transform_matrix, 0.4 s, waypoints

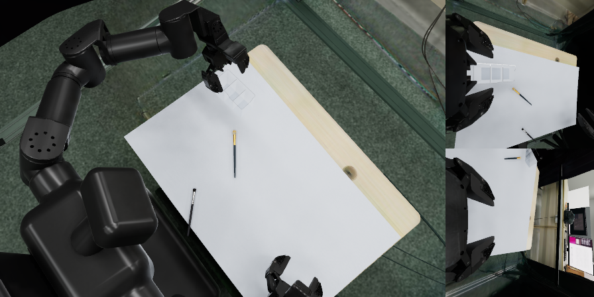R 368 -336 90, 78 20 -60, 24 -97 -1, 82. L 548 216 115, 5 -46 -89, -99 -10 -1, 82. Camera 172 -207 1325, 18 22 -96, 79 -61 0
right matrix: 0.583 0.241 0.776 0.368 0.134 -0.971 0.200 -0.336 0.801 -0.013 -0.598 0.090; gripper: 0.082
left matrix: 0.086 -0.995 0.055 0.548 -0.881 -0.101 -0.462 0.216 0.465 -0.009 -0.885 0.115; gripper: 0.082

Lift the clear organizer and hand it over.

left matrix: 0.082 -0.995 0.050 0.550 -0.884 -0.096 -0.458 0.195 0.461 -0.006 -0.888 0.075
